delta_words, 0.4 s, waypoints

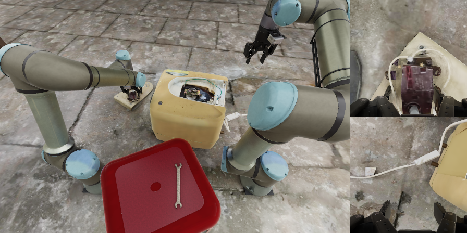R 387 489 717, 0 100 -1, -99 0 -16, 70. L -290 826 826, 0 100 0, -100 0 -2, 64. Camera 888, -1 79 61, 100 1 0

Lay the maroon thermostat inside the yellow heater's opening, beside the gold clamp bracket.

R right 0 tipaway 0 close 1 L right 44 up 151 near 46 ccw 14 close 40
